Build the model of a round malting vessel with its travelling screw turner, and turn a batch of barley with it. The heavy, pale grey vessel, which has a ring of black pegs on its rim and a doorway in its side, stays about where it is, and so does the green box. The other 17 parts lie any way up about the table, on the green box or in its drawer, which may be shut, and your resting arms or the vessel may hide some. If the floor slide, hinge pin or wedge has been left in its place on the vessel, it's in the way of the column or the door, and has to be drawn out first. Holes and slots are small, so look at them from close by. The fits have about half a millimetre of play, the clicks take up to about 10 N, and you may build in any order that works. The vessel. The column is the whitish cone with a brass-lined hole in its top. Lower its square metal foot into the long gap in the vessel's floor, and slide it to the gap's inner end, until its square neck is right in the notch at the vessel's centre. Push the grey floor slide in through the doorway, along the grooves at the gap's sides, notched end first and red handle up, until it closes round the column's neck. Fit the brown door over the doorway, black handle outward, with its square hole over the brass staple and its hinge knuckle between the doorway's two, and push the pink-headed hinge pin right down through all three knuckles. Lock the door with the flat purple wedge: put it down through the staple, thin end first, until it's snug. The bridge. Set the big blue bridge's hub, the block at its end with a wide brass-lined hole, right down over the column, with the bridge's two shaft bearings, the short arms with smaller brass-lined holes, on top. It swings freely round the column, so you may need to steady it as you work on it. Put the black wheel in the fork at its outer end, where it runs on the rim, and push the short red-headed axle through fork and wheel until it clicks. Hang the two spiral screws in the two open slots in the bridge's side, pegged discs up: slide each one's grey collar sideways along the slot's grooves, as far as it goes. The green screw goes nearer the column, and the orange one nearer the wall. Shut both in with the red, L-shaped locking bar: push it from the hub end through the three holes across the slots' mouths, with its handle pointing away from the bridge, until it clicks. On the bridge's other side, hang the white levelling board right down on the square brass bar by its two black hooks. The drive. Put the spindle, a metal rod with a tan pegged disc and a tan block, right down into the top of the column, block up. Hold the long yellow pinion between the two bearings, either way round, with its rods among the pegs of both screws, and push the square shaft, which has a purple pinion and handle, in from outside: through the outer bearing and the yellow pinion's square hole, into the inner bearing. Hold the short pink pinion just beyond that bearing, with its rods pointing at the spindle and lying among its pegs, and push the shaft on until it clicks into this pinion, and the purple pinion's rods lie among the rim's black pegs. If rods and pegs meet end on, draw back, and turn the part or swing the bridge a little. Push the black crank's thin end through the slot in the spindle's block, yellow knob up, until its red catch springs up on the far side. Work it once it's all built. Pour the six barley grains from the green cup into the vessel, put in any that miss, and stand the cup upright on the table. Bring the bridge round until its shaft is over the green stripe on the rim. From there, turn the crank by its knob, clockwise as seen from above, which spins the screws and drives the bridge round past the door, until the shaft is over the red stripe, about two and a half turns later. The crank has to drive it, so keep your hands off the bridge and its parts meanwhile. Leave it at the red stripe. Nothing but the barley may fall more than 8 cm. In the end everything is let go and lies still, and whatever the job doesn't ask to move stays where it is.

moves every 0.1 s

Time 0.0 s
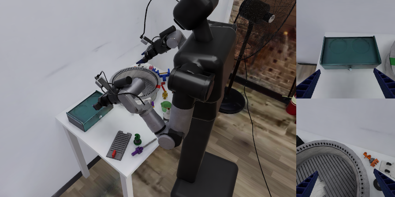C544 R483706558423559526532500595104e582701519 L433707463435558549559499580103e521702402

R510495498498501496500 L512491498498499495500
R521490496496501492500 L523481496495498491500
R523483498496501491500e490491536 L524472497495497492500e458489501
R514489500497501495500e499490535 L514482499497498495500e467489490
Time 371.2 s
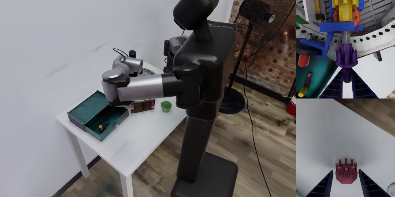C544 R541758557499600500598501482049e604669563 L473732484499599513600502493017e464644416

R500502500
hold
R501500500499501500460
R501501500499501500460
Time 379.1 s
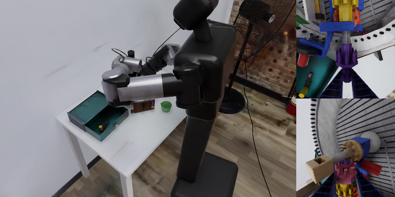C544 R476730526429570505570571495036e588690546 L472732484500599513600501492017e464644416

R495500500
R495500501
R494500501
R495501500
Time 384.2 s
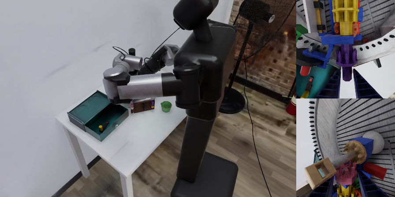C544 R474731525429570504570571495045e587690546 L473732488500599513600502492025e464644420

hold
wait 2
R506494500 L499488498
R511488500 L499475496
R513489499 L488479490499504501500
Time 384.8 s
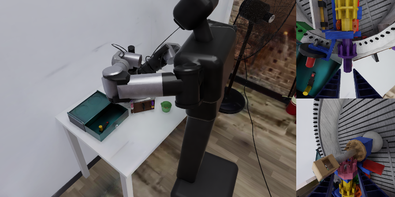C544 R476728526429570504570571496045e588689547 L472727487500599513600502490025e463642418

R512491498 L478492482498507500500
R511492498 L475498479497506500500
R506496499 L475504480497505500500
R503500499 L475509480497506500500
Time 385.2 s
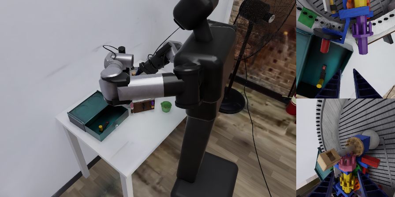C544 R479725526429570504570571496045e590689548 L461726479500600509598502480025e463640413

R502501499 L473512478497506500500e501510488
R501501499 L484508486498503500500e501509492
L484509487499503500507
L479512484498506500507
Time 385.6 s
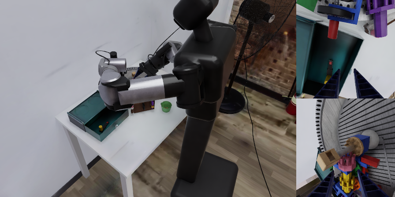C544 R479725526429570504570571496045e590689548 L453731472501600506596501472030e463643409

L474516478497505500500
L484511487498503500500
L484511486498503500500
L480515484498506500500
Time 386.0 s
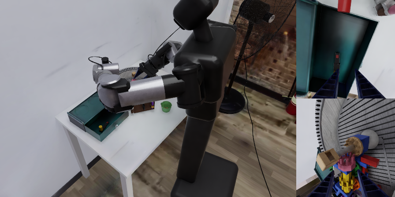C544 R479725525429570504570571496045e590689548 L446735467500600503594501466031e463644408

L479518480497505500500
L486512487498503500500
L490511491499502500505
L490513492499503500505
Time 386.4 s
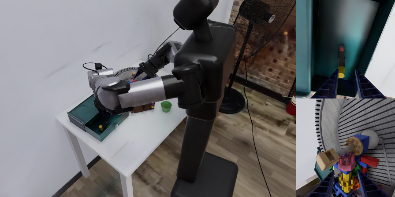C544 R479725525429570504570571496045e590689548 L438741460500600500592500460035e464647407

L491513491
L493510494499502500500
L494508495
L495506496499502500500
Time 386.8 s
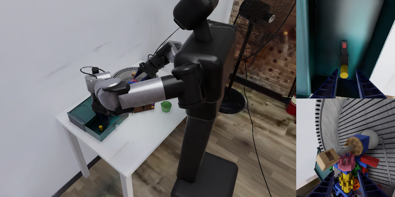C544 R479725525429570504570571496045e590689547 L435745457500600499590500457036e464649408

L496505497
L498505498
L498505498
L497505497499501500500
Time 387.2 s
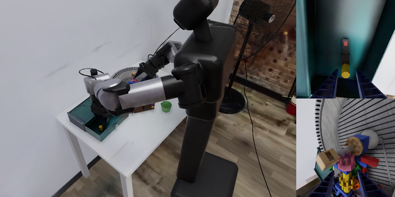C544 R479725525429570504570571496045e590689547 L433746456500600499590500457036e464649408

L497504498
L499503499
hold
hold
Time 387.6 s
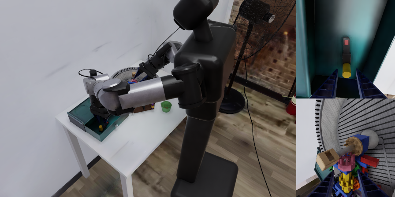C544 R479725525429570504570571496045e590689547 L432747456500600498590499456036e465650409

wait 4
L500509500500501500500
L500515500
L501514498500501499500
L500511499
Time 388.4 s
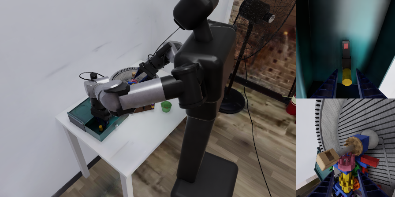C544 R479725525429570504570571496045e590689547 L432752456500600498589499454036e465653410

L500510499
L501509500
L500507499
L500506500
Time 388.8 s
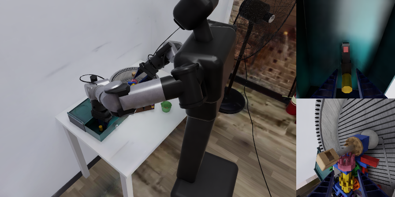C544 R479725525429570504570571496045e590689547 L433756456500600498589499454036e466655411

L500506500
L500506500
L500506499
L500503499
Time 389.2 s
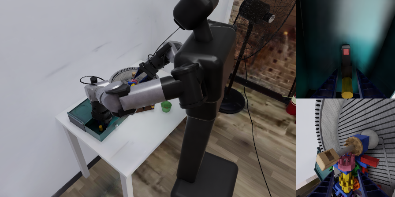C544 R479725525429570504570571496045e590689547 L433758455500600498589499454036e466656412

hold
hold
L500500500500500500464
L500500500500500500464
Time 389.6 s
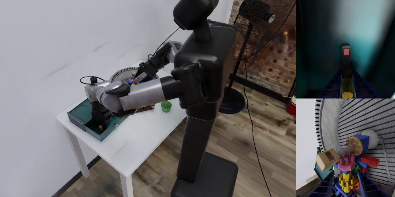C544 R479725525429570504570571496045e590689547 L433758455500600498589499454021e466656412

L500500500500500500479
L500500500500500500481
L500500500500500500481
L500500500500500500481
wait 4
R498492496495506497500 L500488501
R496484492490512494500 L501476501500499500490
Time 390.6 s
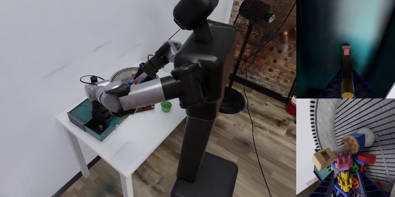C544 R480725524433574505573567487045e587690546 L433755455500600498589498455020e466655412

R490474490489512496500 L502473508499491499490
R490475491490512495500 L506478514499484497490
R490476492490513494500 L507483517499483497490
R490476492489513495500 L506485514498482498490
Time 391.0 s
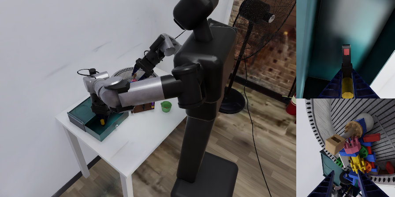C544 R477716520441581504574556462045e572692542 L436747459505600495597494475020e465651415

R491477492489513495495 L507486516499482497490
R491477492489513494495 L506486516499482497490
R491476492489513494500 L506486515498481497490
R491477492489513495500e467482505 L507486515499482497490
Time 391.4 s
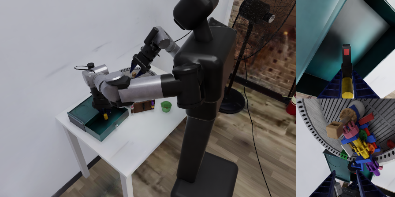C544 R474708516449586500568540439040e557689538 L439742465511599495599489503020e466650422

R491477491489513495500e471469526 L506486515499482497490
R492478495491513494500 L506486515498482497490
R492478494491512494500 L507485516498482497490
R492479493490512494500e477467517 L507485515499482497490
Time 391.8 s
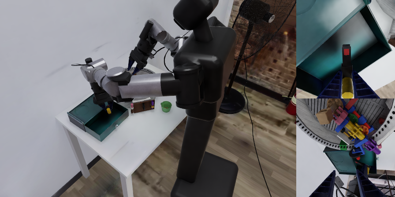C544 R472699511457590494557522421040e547678546 L442737471517599495594486530020e467649427

R492478494490513494494e479467515 L507486515499481497490e503500510
R491478494490513494494 L507486515498481497490
R494486497495507497500 L508487515499482497490
R497494500e498484511 L507486515499482497490
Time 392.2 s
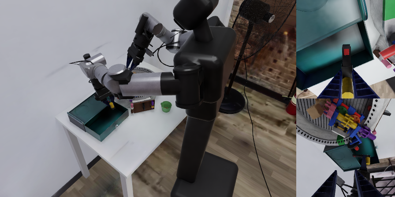C544 R470693509462592489547508412035e541669549 L445732476522598498582483555020e468648431

R499498501e502483516 L507486515499482497490
R499499503 L508486516499482497490
L508486515498482497490
R499498501e502486511 L508486515498482497490
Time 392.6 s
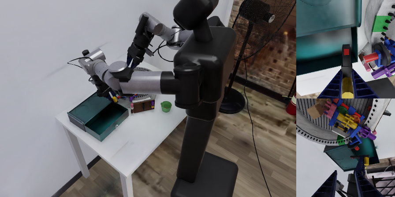C544 R470693509462592489547509412035e541665553 L449727482526597501563482576019e468647434

Re503481516 L507485515499482497490
R499499502 L507485515499482496490
L508485515499482496490
Re503482513 L508486515499482497490
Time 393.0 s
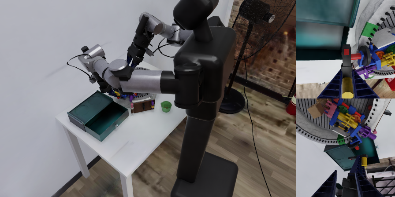C544 R469693509462592489547509412035e542662555 L452721488530595506539482590019e468645435

Re504477516 L507486515499483497490
R500501503 L507486515499483497490
L507485515499482497490
L507485515499482497490
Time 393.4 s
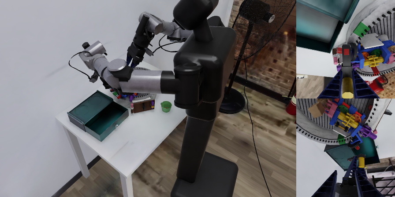C544 R469693509462592490547510412035e542658558 L455717493531594511516483597019e468644434

Re503481511 L507485515499482497490
Re503479512 L508485515499483497490
L507485515499483497490
L507486515499483497490
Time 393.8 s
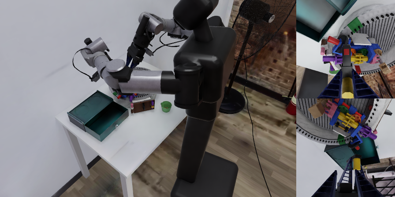C544 R469693509462592490547510412035e543653561 L458711499532593518484487598019e467642431

L507486514499484498490
L506488512499487498490
Re502487506 L505490510500490498490
Re502487506 L502493505500494499490
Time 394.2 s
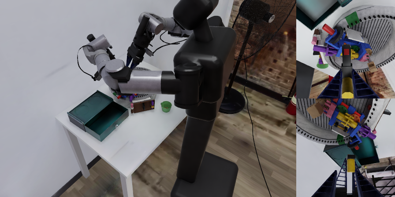C544 R469693509462592489547509412035e544651562 L461707503531593521467489594019e466641430

L502494504500495499490
L502494505500494499490
L502494506500495499490
L502494505500495499490
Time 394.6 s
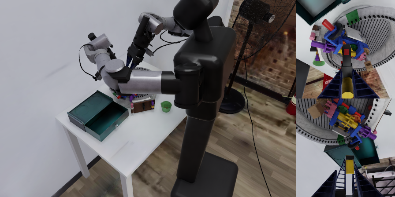C544 R469693509462592489547509412035e544650562 L462706505530593523459491591019e466641429

L503494506500494499490
L503494505500494499490
Re501493503 L502495504500496500490
Re501493503 L500496502
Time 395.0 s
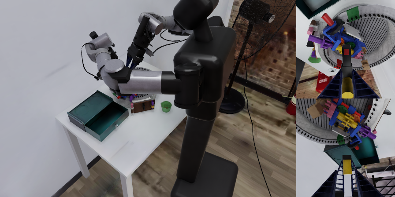C544 R469693509462592489547509412035e544649563 L463705506530592524453492588019e465640429

L499497501
L499498501
L499498501
L499498501
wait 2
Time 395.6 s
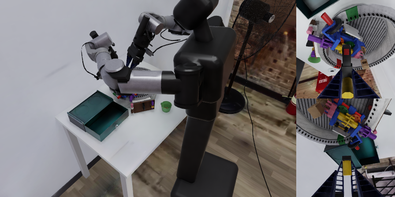C544 R469693509462592489547509412035e544648563 L463704506529592525453492588020e465640429

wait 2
R498508498
R496514497
R497514497
R497511498
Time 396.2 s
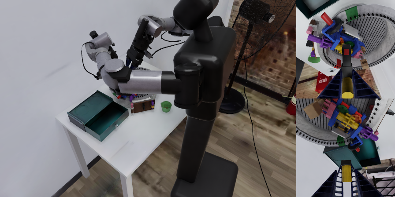C544 R468697509462592490547509412035e544650562 L462704506529592525453491588020e465640429

R497510498
R498510498499500500500
R498508498
R499507499
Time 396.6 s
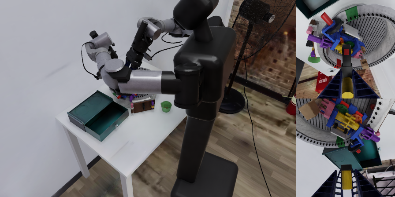C544 R467700508462592489547509412035e544652562 L462704506529592525453491588020e465640429

R498506498
R498507498
R498507498
R499505499
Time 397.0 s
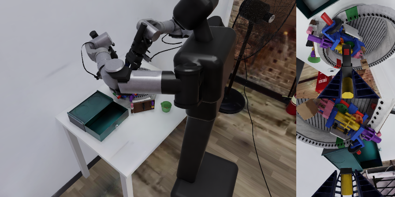C544 R466702508462592489547509412035e544653561 L462704506529592525453491588020e465640429

R500502499
hold
R500501499500500500466
R500501499500500500466
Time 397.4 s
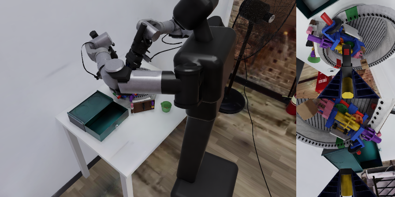C544 R466702508462592489547509412020e544653561 L462704506529592525453491588020e465640429

R500501499500500500481
R500501500500500500482
R500501500500500500482
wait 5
L501500500500500500514
L501500500500500500512
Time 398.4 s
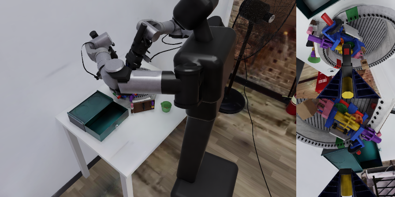C544 R466703508462592489547509412019e544653561 L463704506529592524453492588026e465640429

L500500500501500500509
hold
hold
hold
L497491497
